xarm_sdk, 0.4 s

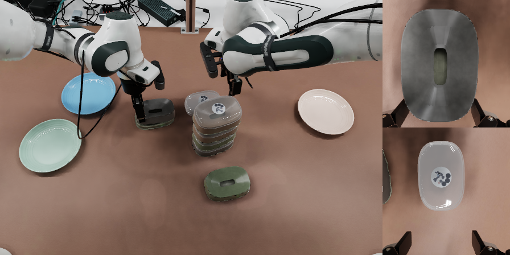R 598 -129 85, 4 -1 -100, 97 26 3, 88. L 514 179 27, -21 -4 -98, -94 -27 21, 88. Camera 0 0 802, 51 0 -86, 1 -100 1
right.set_servo_cartesian([598.4, -128.6, 85.4, 178.2, 1.0, 104.8])
right.set_gripper_position(845)
left.set_servo_cartesian([513.9, 178.9, 27.4, 167.9, 1.2, -74.4])
left.set_gripper_position(850)

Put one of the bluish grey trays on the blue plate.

right.set_servo_cartesian([598.5, -128.4, 85.4, 178.2, 1.0, 104.8])
right.set_gripper_position(850)
left.set_servo_cartesian([514.1, 179.0, 28.3, 167.9, 1.2, -74.5])
left.set_gripper_position(674)
